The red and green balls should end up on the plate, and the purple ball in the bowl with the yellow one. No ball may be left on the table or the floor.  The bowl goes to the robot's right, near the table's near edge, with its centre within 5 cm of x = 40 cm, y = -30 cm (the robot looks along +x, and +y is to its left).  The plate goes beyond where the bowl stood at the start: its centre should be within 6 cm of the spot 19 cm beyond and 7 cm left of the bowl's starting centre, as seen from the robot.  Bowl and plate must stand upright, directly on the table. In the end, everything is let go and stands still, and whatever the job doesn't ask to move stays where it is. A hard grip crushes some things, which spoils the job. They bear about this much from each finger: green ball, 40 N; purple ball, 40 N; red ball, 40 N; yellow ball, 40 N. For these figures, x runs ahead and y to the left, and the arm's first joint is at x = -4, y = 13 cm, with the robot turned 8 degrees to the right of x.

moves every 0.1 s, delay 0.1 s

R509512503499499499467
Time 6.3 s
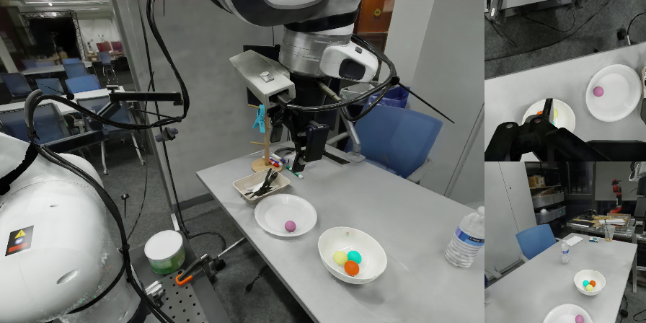C530 R519557348486597519467478592088e419472291

R518524505498499499467
R526534508498498498471
R523532507498498499482
R525534508497497498492
R526535509497497498500
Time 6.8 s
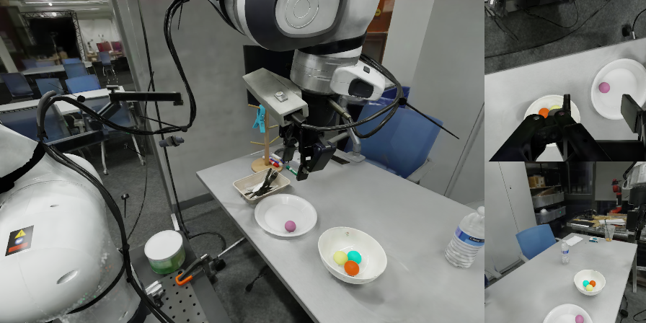C530 R525567350487598517467480592055e426470295

R529536510497496497500
R525530508497496498500
R526530509497496498500
R529531509497497497500
R533534510497497497500
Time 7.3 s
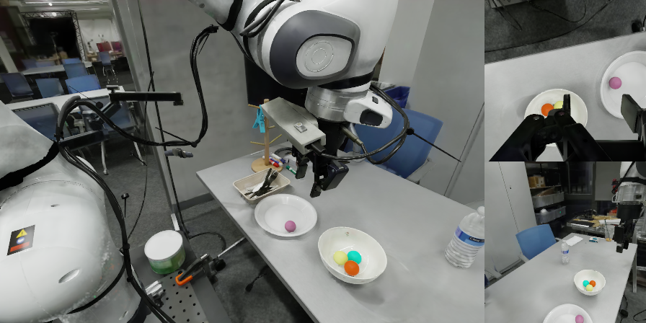C530 R534579352489598514465483592055e438469301

R527529509497497498500
R528530509497496498500
R530532510497496498500
R533535511497496497500
R528529510497496498500
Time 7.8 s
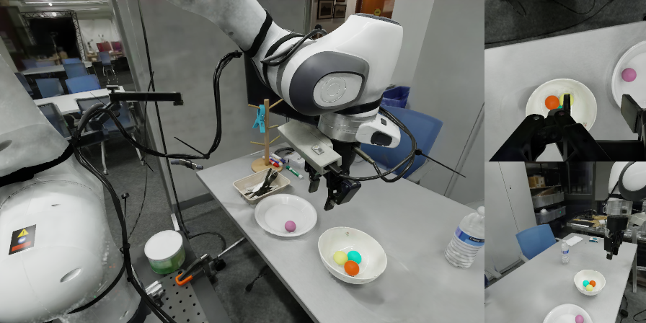C530 R543591355492599511463487592055e450470309

R529531510497496498500
R531532511497496498500
R534535511497496497500
R528530510498497498500
R528532510498497498500
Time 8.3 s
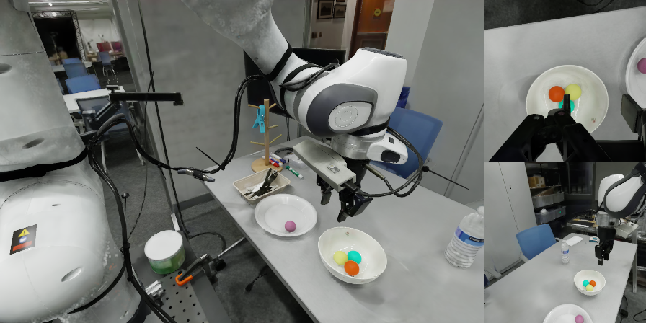C530 R552603357493599508461490592055e463473316

R529534510498497498500
R532537511498497497500
R527531510498497498500
R527534510498497498500
R528536511498496498500
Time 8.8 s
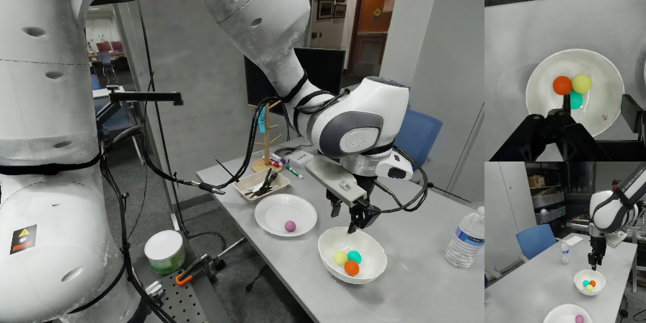C530 R560615360495600505460494591055e475479323

R529538511498496497500
R525533510498497498500
R522531508498497498500
R520527507498497498500
R518523506498497498500
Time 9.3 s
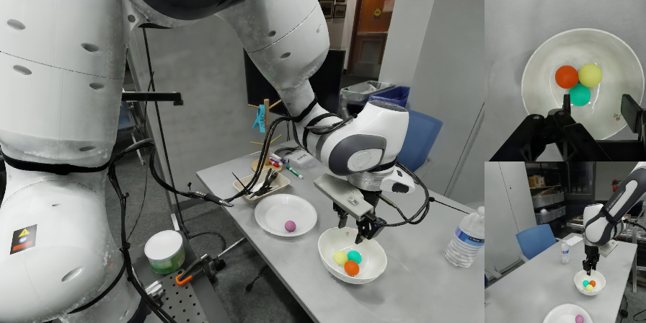C530 R567627362497600502458496591055e484486329

R515520506498497498500
R513517505498497498500
R512514504499497498500
R511511503499498498500
R510510503499498498500
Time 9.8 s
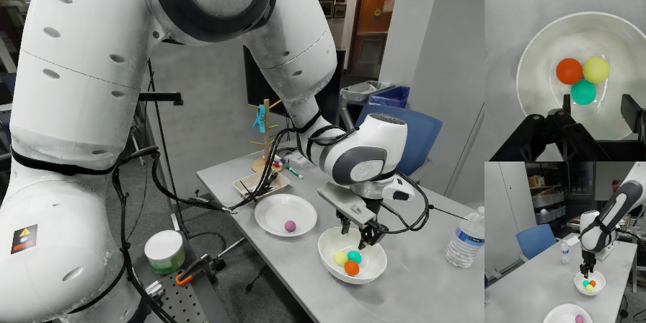C530 R571634363498600501457498590055e489491332

R509509503499498498500
R508509502499497498500
R507508502499498498500
R506505502
R505503502
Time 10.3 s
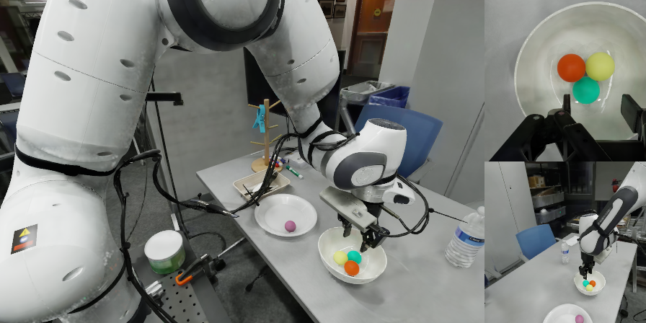C530 R572637364499600501457499590055e490493333

R504501502
R504500501
R504500501
R503501501
R502501500
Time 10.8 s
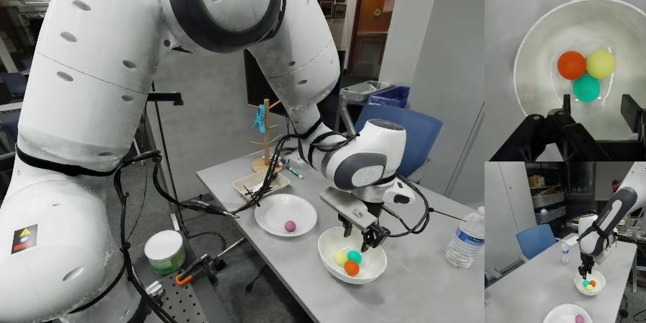C530 R573637364500600500456499590055e491494334

hold
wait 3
R503511500
R506523501
R506523501
R507526502
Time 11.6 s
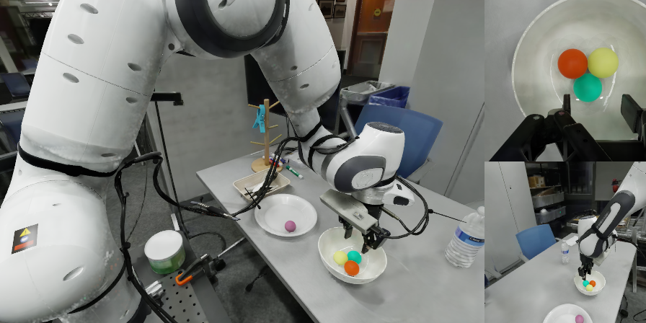C530 R574641364500600500455500589055e493496335

R507525503
R507523503
R506518503
R503516503
R501513502
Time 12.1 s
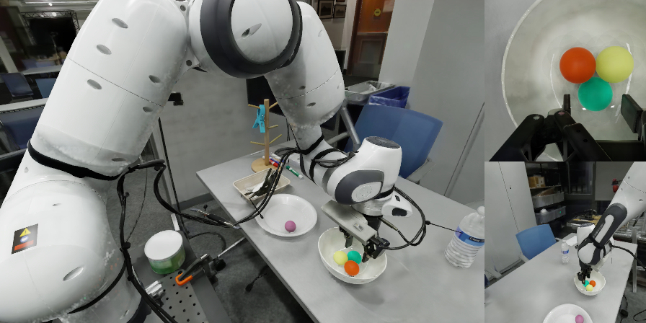C530 R576649364501600498455502589055e497502337

R499511502
R497510502
R497509502
R496509502
R496508503
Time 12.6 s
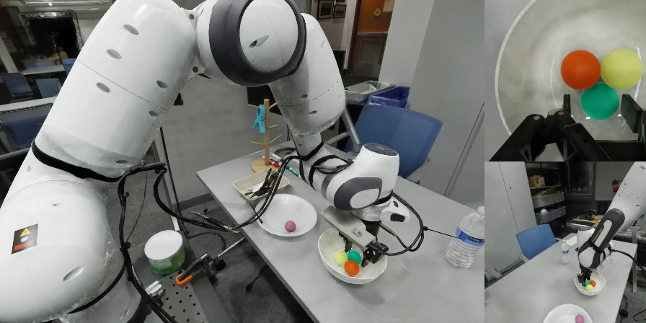C530 R576653364501600498455502589055e498504338

R497506503
R497503504
R498501504
R498500504
R498500504
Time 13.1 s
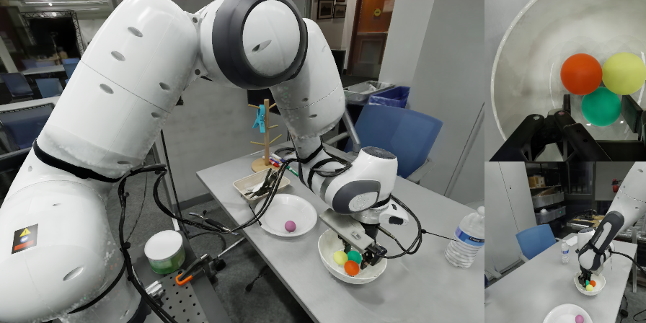C530 R575654364501600498454502589055e499505338

R498500504
R498500503
R499500502
hold
hold
hold
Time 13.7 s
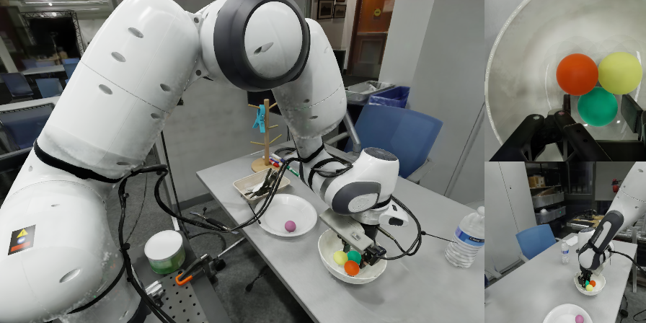C530 R575654364500600500455500589055e499505338

R500499500500499500465
R500499500500499500465
R500499500500500500468
R500499500500500500479
R499500500500500500482
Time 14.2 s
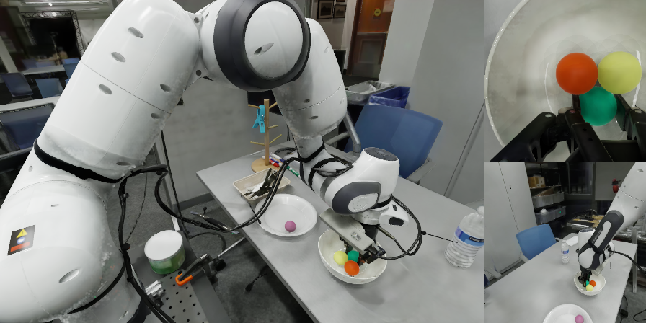C530 R575654364500600500455500589038e499505337

R499500500500500500482
R499500499500500500482
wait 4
R498481501
R497462503
R495445504
R490433503
R487448500498500502490
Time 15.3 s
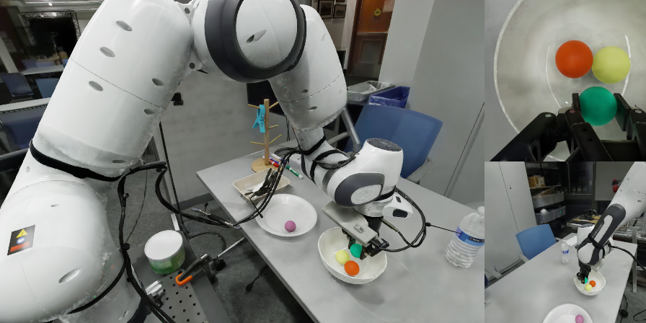C530 R577644367502600502455499589038e496501336

R486467497497500502490
R487485493496500502490
R489496492496501502490
R491499492496501502490
R493498492496501501490
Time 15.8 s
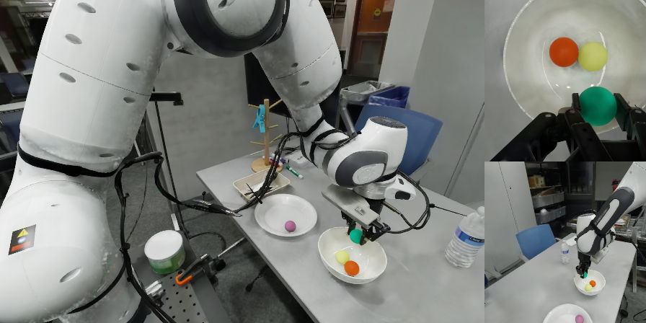C530 R575636367500600503454497589038e491494334

R496497494496501501490
R497496497
R498496500
R500497500
hold
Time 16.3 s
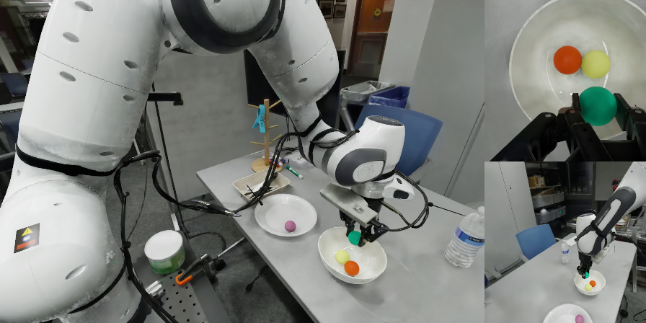C530 R574635366499600500455500589038e490494335

hold
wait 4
R492498513501496500490
R483495525501493500490
R475492536501491500490
R477492532501492500490
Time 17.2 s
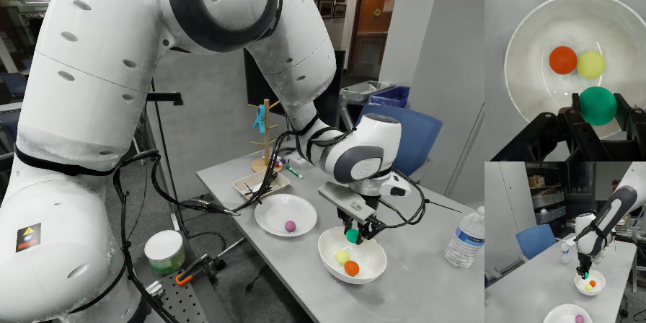C530 R571635370499600499451500587038e489493336

R476494533501492500490
R475497532500491500490
R473499535500490500490
R478499529501492500490
R477499531501493500490
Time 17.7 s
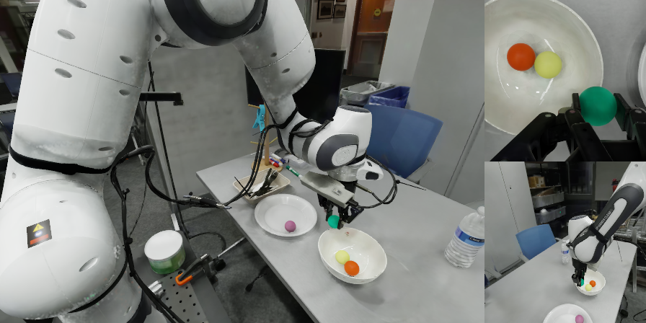C530 R561634383499600499441500581038e485492339

R477499533501492499490
R475500537501491499490
R479500531501493499490
R479500532501492499490
R479500533501492499490
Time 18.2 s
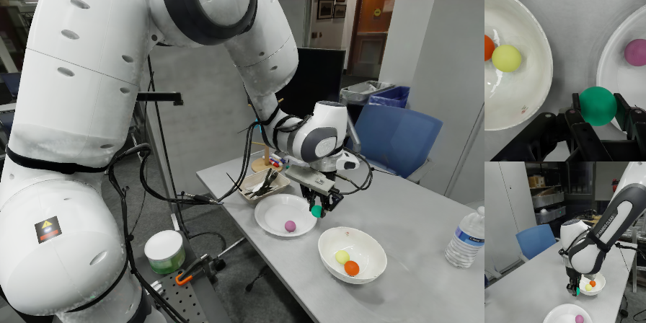C530 R553634395499600498433501574038e482492343

R476501538502491499490
R481501532502493500490
R481505534502492500490
R482509535501491499490
R481513540501489499490
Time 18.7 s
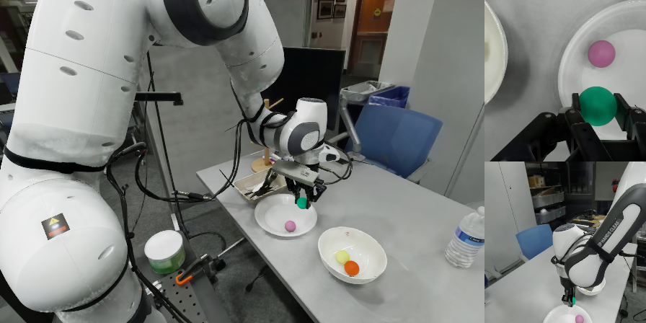C530 R543634406499600498425500567038e480492346

R486513534502491499490
R491526530502491499490
R497535524502491499490
R500541522502491499490
R501541521502491500490
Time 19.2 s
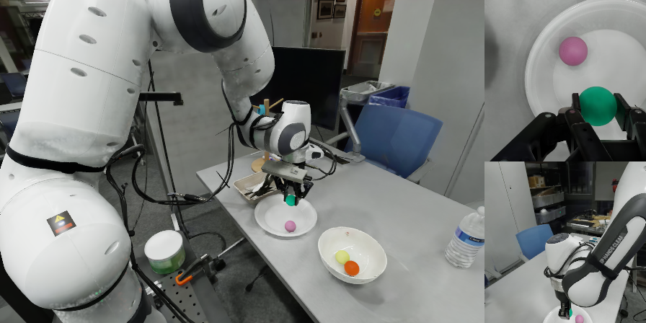C530 R537640413499600497419501558038e479495350

R503532520503492500490
R505527517503494500490
R507522515503495499490
R507521513503496499490
R507519512503497499490
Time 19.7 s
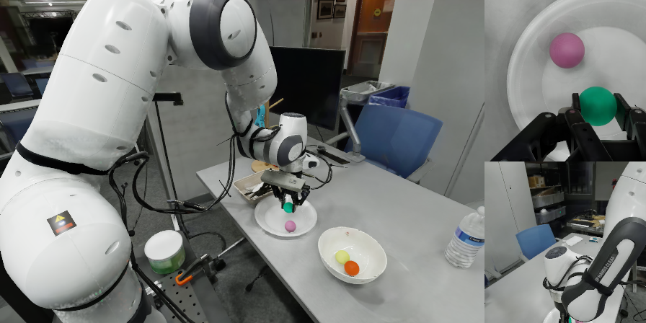C530 R536649415499600497416501555038e482501354

R506519511503497499490
R506518511503497499490
R506515511503497499490
R506515511503497499490
R506515511503497499490
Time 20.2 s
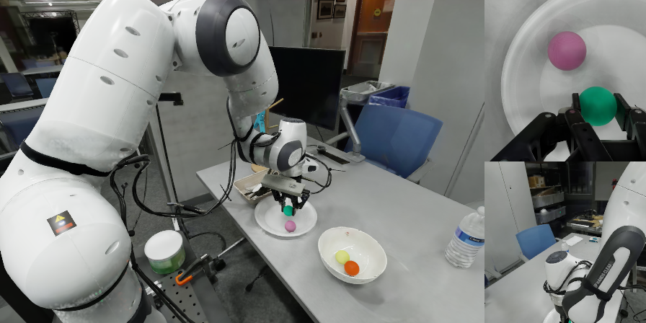C530 R536652415499600498416501555038e483503355

R506513510503497500490
R506512510502497500518
R506510510503497500518
R505508510503497499518
R505508509503497499509
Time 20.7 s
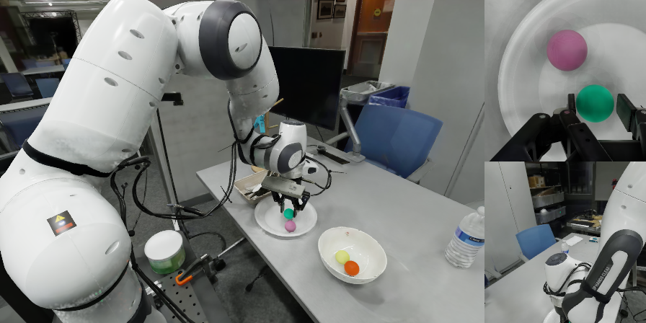C530 R536654416499600498416501555056e484505356

R505507509503497500500
R504507508
R503505506
R501503504
R500501502
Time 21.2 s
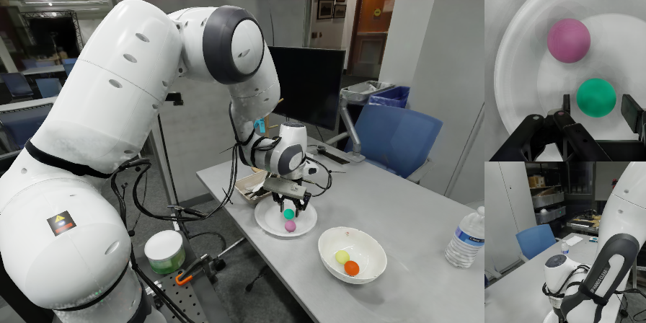C530 R537656418500600499415501552056e485506357

hold
hold
hold
hold
hold
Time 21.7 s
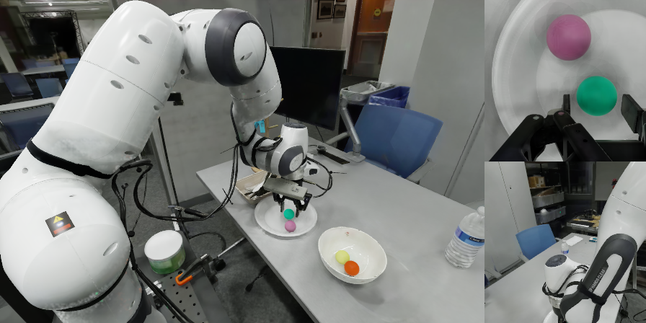C530 R538656418499600500415499552056e486507357

hold
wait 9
R500482498499499500500
R500464497499498500500
R503446489499494500500
R505433481499489500500
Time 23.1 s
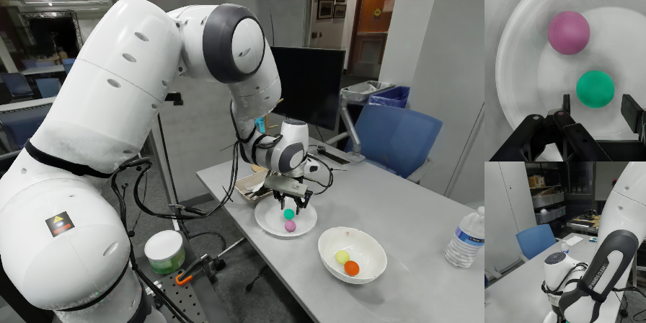C530 R539650419500600501414500551056e484503354

R510445467499488500500
R514461457498488501500
R515478452498489501500
R516492452498489501500
R516499453498489500500
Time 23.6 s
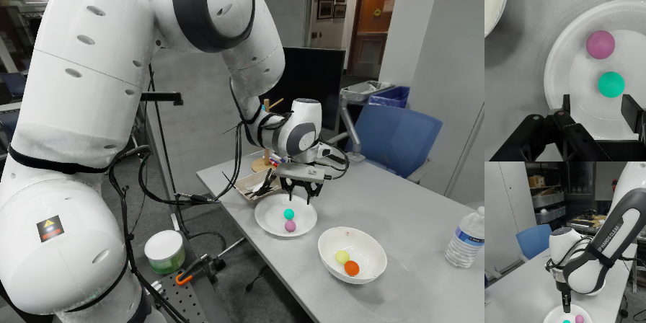C530 R545635406500600501407499538056e482493344

R517501455499489500500
R519501457499489499500
R522500458500489499500
R522500459500490498500
R523500459500490498500
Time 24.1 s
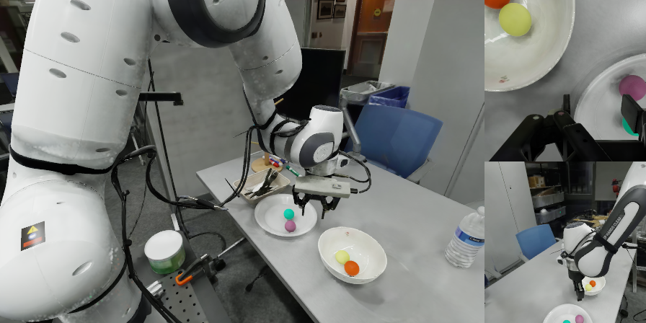C530 R552636389498600500404498526056e486491337

R523501459500489498500
R523501459500489498500
R523501459500489498500
R524500459500489498500
R522500462500490498500
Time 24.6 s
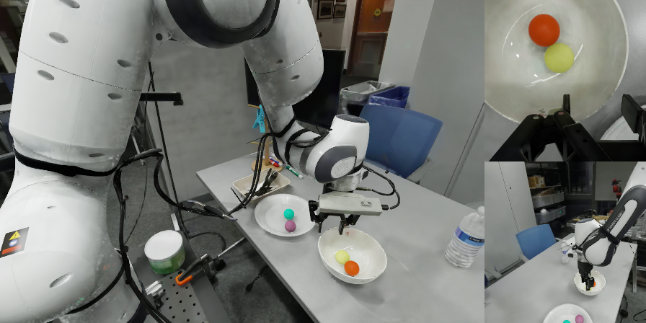C530 R561637372498600500401498514056e489491330

R517500473500492498500
R515500478500493498500
R513500482500494498500
R512501484500494498500
R512501485500495498500
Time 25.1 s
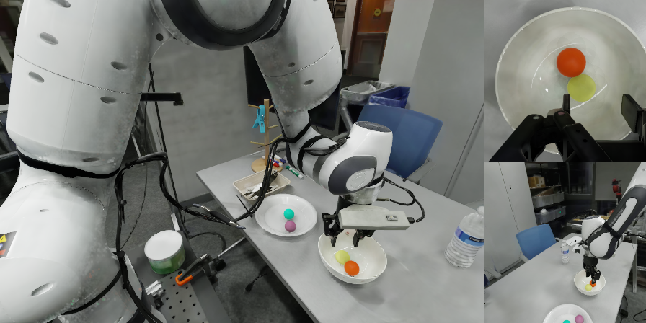C530 R566637362498600500400498507056e491491326

R511501487499496498500
R510502489499496498500
R510502491499496498500
R510502492500496498500
R510502491500497498500
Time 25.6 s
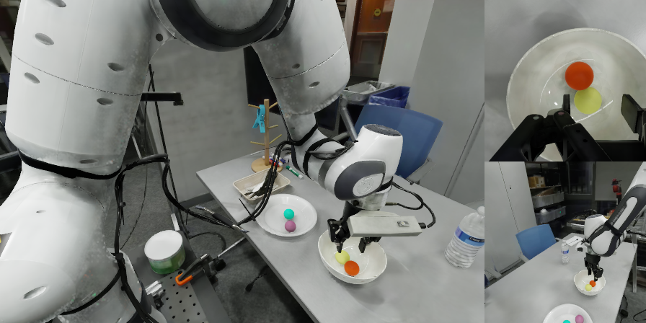C530 R567637358498600500400498503056e492491324

R510502492500497498500
R509502494
R507502498
R506502500
R506502501
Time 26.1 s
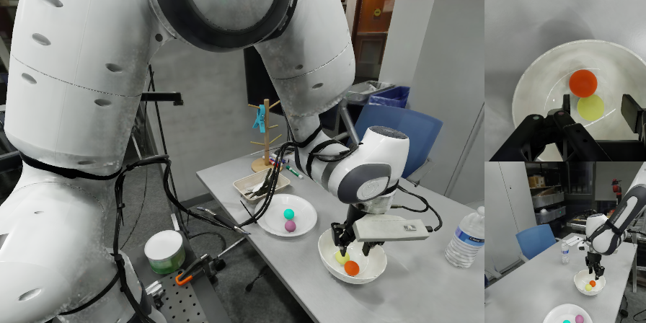C530 R568637356498600500400498501056e492491322

R506502500
R506503500
R505503500
R504503500
R503503500
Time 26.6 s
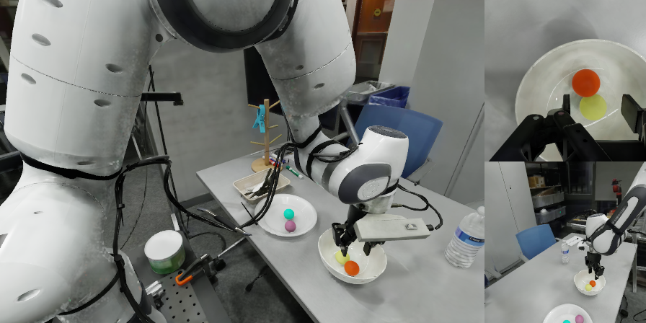C530 R569637356500600500400500499056e493491322

R502502501
R502501501
R502500502
R502500501
hold
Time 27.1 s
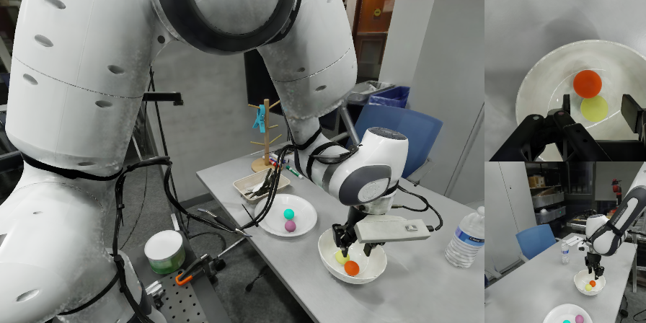C530 R570638356500600500400500499056e493491322

hold
hold
hold
R501513500
R503523501
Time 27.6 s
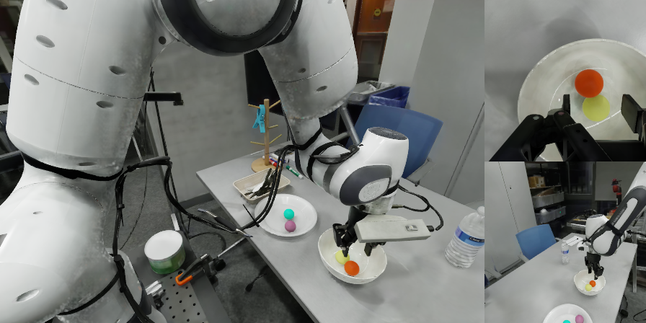C530 R570638356500600500400500500056e494493322

R504530501
R506531501
R506527500
R506518500
R505513498
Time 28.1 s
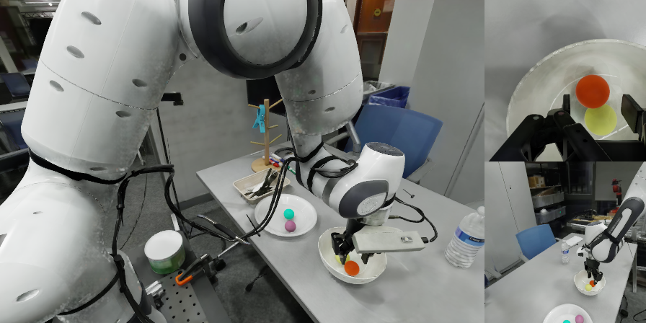C530 R570648357499600501400499500056e499498324

R503510497
R502509496
R500509496
R500510495
R500510495
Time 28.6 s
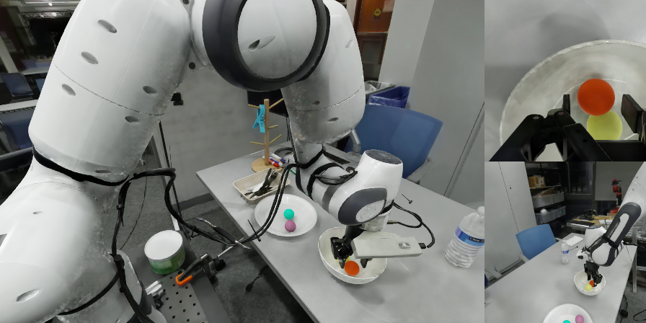C530 R570652357499600501400499500056e501500324

R500508495
R501505496
R501503496
R502501496
R502500496
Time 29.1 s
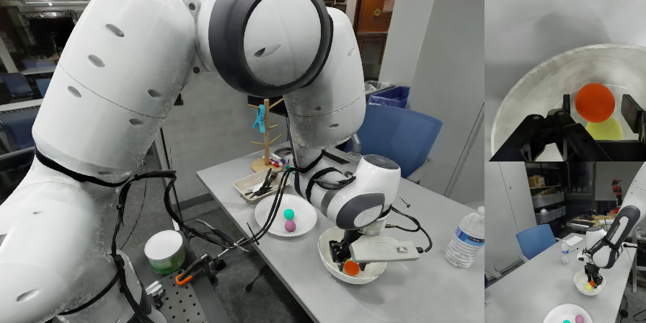C530 R570654357499600501400499500056e502501324

R502500496
R502500496
R501500497
hold
hold
hold
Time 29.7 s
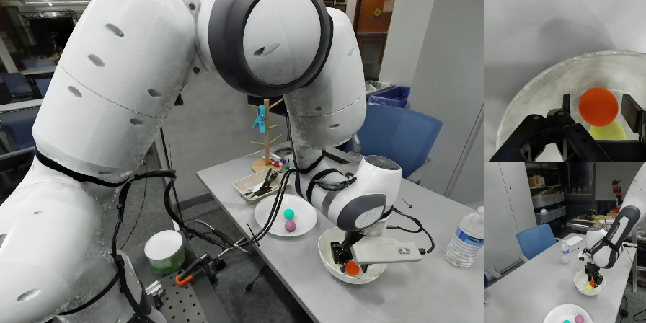C530 R571654356500600500400500500056e502502325

hold
hold
hold
hold
R499500500500501500464
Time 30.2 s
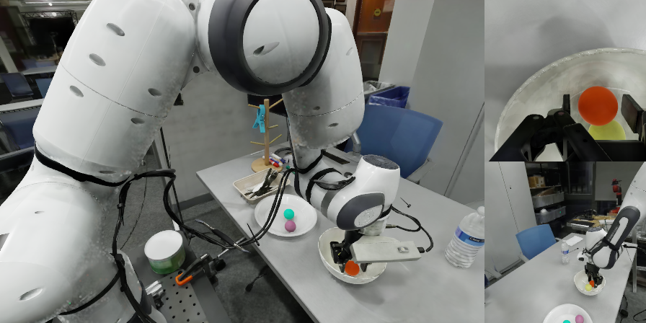C530 R570654356500600500400500500056e502502325

R499500500500500500464
R499500500500500500468
R500499500500500500479
R499499500500500500482
R499499500500500500481
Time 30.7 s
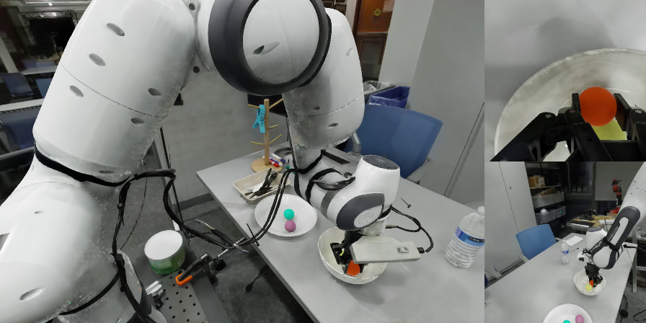C530 R570654356500600500400500500039e500500325

R499499500500500500481
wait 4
R498481502
R497462503
R496445504
R493433505
R491447503
R490466502
R490484501500501503490
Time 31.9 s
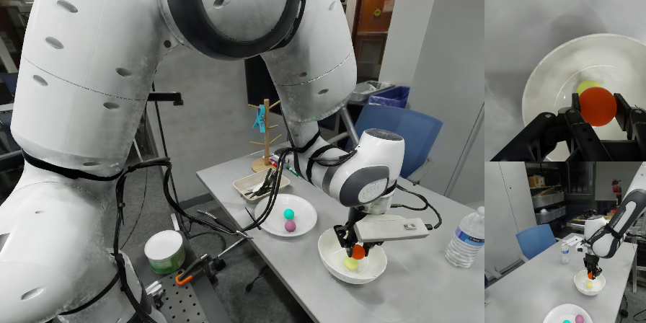C530 R572637357503600500400503500039e494492324

R491495500500501503490
R493498501500501503490
R495498502501501503490
R497496503
R499496502
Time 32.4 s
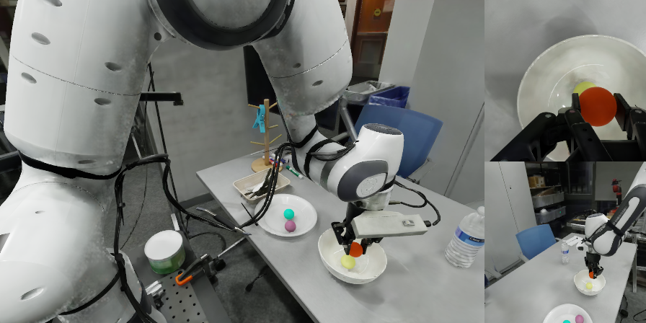C530 R569636357501600499400501501039e492490323

R501496501
R502497499
R502499499
R502500499
R502501500
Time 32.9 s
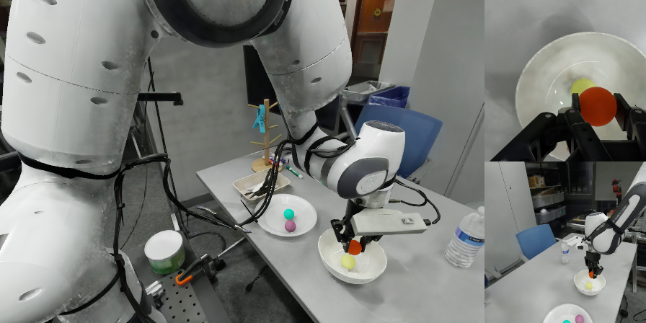C530 R569635357500600500400500502039e491490322

hold
hold
hold
hold
R500502500
